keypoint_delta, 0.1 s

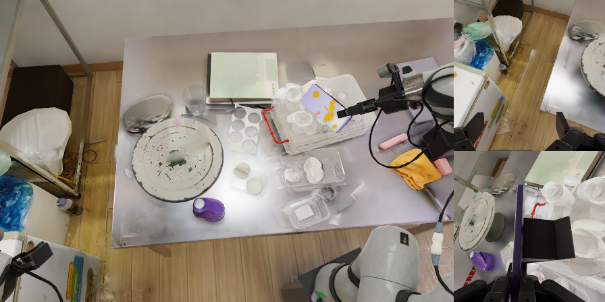R 346 839 491, -75 66 6, 59 64 49, 10. L -417 685 68, -19 87 46, 91 -2 41, 90. Camera 1100, 0 92 40, 100 0 0

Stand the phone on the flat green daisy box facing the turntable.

R479496547502503503489490494
